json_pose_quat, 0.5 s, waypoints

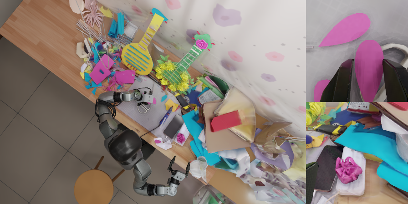R 175 -274 185, 88 40 -26, 40 -91 -6, 82. L 262 126 39, 23 -46 -86, -80 -60 10, 25. Camera 219 21 1373, 5 6 -100, 74 -67 0
{"right": {"position": [0.175, -0.274, 0.185], "rotation": [0.148, -0.781, -0.144, -0.589], "gripper": 0.082}, "left": {"position": [0.262, 0.126, 0.039], "rotation": [0.160, 0.868, -0.420, 0.213], "gripper": 0.025}}

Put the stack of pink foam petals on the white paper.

{"right": {"rotation": [0.149, -0.781, -0.144, -0.589]}, "left": {"position": [0.130, 0.014, 0.062], "rotation": [0.223, 0.674, -0.691, 0.135], "gripper": 0.020}}
